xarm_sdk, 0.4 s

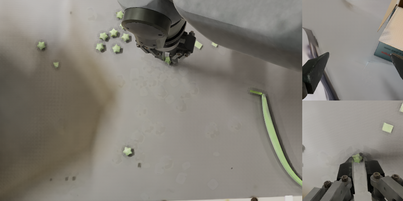R 409 -155 13, 0 0 -100, -21 -98 0, 17. L 289 580 254, 71 -39 -59, -47 -88 1, 88. Camera 146 -197 857, 21 8 -97, 3 -100 -8
right.set_servo_cartesian([408.9, -155.4, 12.6, 179.8, -0.1, -11.8])
right.set_gripper_position(167)
left.set_servo_cartesian([288.9, 580.5, 254.4, 178.8, -53.7, -27.2])
left.set_gripper_position(850)

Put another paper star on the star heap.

right.set_servo_cartesian([408.7, -154.7, 15.8, 179.8, -0.1, -11.9])
right.set_gripper_position(128)
